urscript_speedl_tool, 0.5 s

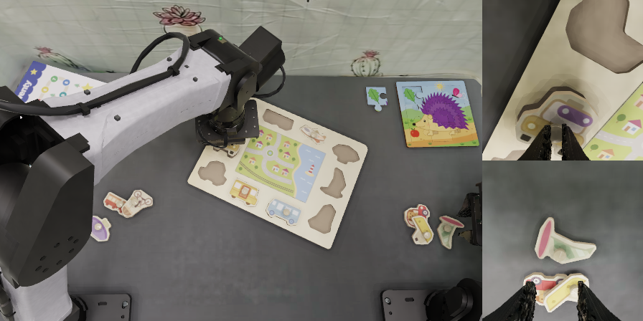R 379 562 60, 1 100 1, -11 1 -99, 31. L -17 595 223, 0 100 1, 100 0 8, 10. Camera 627, 1 96 29, 100 -1 0

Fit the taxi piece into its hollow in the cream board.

speedl(in_tool([0.003, -0.003, 0.036, 0.02, 0.01, 0.00]), a=5) # right
rq_move(169) # right
speedl(in_tool([0.001, 0.002, 0.000, -0.01, 0.00, 0.00]), a=5) # left
rq_move(255) # left
